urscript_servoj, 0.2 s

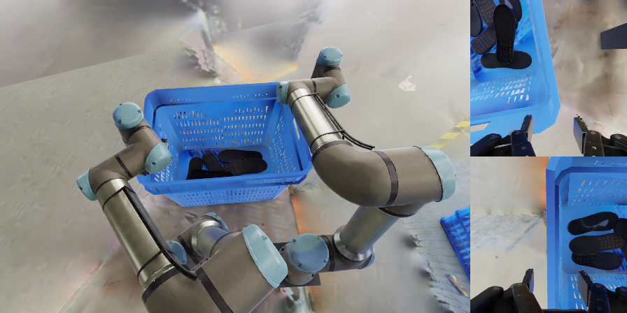R joints -87 -99 -99 -69 90 2, 559 -331 600, 6 0 -100, -2 100 0, 54. L joints -54 -62 -126 -75 94 -44, 329 313 629, 6 13 -99, -98 17 -4, 51. Camera -154 12 1458, 52 -2 -85, -5 -100 -1
servoj([-1.5231, -1.7210, -1.7288, -1.2050, 1.5625, 0.0319]) # right
rq_move(97) # right
servoj([-0.9445, -1.0822, -2.2038, -1.3027, 1.6330, -0.7608]) # left
rq_move(107) # left

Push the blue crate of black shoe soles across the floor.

servoj([-1.5361, -1.8487, -1.6787, -1.1846, 1.5611, 0.0087]) # right
rq_move(116) # right
servoj([-0.9210, -1.1571, -2.3125, -1.1828, 1.6368, -0.9255]) # left
rq_move(124) # left
